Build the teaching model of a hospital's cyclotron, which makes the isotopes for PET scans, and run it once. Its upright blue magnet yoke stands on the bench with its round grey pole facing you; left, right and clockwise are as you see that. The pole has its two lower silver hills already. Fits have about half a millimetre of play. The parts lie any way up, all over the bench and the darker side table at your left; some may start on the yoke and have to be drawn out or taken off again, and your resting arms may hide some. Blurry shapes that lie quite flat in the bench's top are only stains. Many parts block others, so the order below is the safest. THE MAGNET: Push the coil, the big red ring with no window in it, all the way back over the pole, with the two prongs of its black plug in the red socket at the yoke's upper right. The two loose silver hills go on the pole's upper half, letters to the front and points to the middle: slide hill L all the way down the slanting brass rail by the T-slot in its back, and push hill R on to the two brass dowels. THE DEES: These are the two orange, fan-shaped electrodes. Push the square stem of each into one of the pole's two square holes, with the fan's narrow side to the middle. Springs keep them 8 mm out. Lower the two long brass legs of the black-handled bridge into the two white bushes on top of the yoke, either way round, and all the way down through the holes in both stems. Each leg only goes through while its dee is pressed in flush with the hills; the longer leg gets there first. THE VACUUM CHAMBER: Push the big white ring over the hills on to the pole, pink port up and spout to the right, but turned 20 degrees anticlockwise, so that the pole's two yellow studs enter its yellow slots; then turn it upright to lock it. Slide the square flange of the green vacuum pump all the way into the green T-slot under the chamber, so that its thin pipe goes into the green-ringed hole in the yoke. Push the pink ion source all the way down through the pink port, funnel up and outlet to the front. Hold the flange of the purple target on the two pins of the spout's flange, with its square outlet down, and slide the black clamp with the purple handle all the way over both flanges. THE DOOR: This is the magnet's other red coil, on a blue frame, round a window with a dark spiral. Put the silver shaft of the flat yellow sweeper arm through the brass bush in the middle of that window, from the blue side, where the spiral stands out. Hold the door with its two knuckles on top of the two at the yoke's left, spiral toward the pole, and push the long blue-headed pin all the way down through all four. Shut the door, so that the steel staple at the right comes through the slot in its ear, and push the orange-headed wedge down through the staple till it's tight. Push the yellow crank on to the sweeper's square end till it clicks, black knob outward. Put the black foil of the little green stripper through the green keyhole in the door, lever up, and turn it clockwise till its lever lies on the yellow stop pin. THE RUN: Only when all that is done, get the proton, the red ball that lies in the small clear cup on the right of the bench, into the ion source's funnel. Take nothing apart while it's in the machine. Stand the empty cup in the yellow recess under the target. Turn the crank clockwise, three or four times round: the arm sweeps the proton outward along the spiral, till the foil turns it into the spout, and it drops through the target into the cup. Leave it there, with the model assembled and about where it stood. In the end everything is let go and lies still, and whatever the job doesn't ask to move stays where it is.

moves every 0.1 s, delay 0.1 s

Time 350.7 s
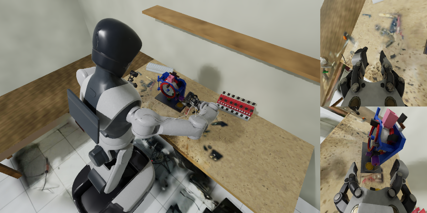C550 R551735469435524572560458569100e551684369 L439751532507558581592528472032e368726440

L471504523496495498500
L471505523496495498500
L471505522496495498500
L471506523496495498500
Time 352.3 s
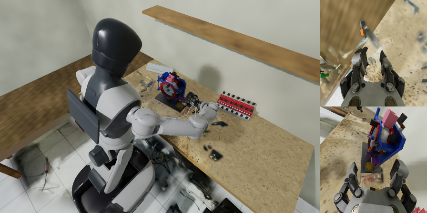C550 R551735469435524572560458569100e551684369 L397762569497578562599509493032e367723458

L477512525494494497500
L479510523495494497500
L488506515497497498500
L492507511497497498500
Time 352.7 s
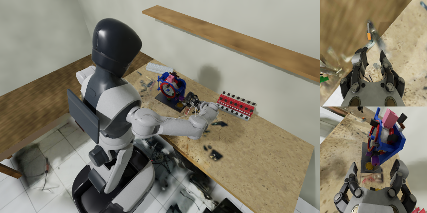C550 R551735469435524572560458569100e551684369 L388766577496583556600505500032e369721467

L493510511497497498500
L493509511497497499500
L495507509498497499500
L497505508498498499500
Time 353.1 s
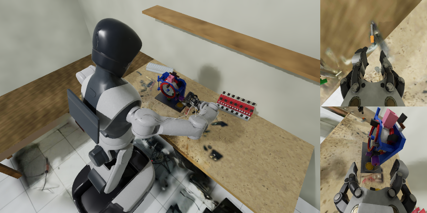C550 R551735469435524572560458569100e551684369 L386770581495585553600503504032e371720472

L497505506498498499500
L498504506
L498505505499499499500
L498505505498499499500
